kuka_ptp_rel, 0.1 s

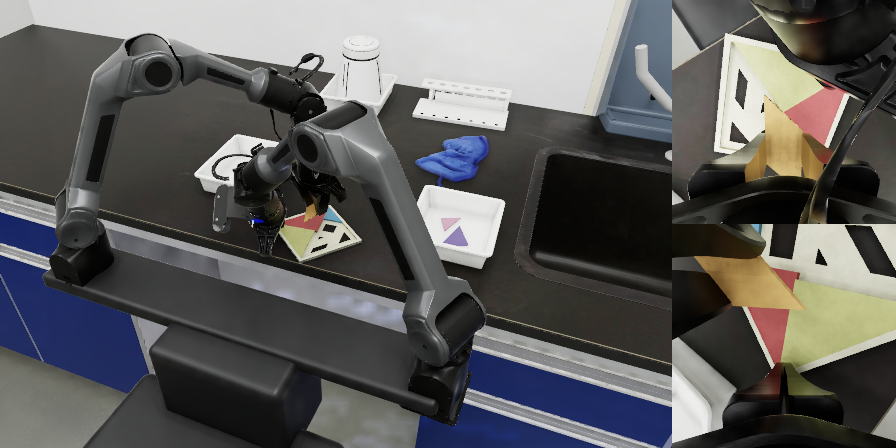R joints 70 127 -76 -57 34 7, 267 92 21, 56 14 -81, -77 -25 -58, 0. L joints -45 119 -84 4 56 -20, 298 17 68, 8 -4 -100, 44 90 0, 28. Camera -515 -365 730, 72 30 -62, 39 -92 0

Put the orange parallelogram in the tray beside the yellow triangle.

L: PTP_REL {A1 -0.48, A2 0.49, A3 0.19, A4 -0.29, A5 0.09, A6 0.87}
L: GRIP(24.6)
